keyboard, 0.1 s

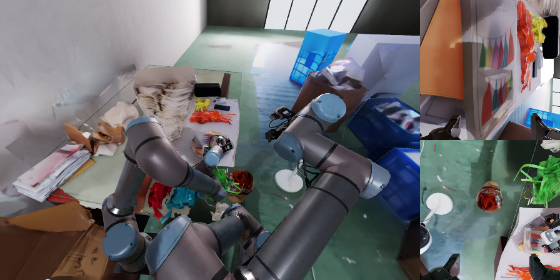R 309 502 488, 2 88 48, -100 0 4, 88. L 84 811 724, 21 58 78, 11 -81 57, 88. Camera 923, 1 72 69, 100 -1 0

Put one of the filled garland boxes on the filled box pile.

-
